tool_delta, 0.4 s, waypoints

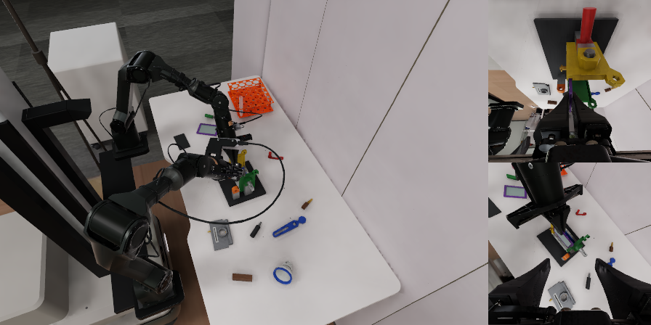R -50 759 571, 35 80 49, 93 -23 -30, 79. L -36 829 669, 21 86 -47, 92 -1 38, 4. Camera 959, 0 78 63, 100 0 0

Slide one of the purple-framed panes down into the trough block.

R500500500500500500501 L507500512501501499496
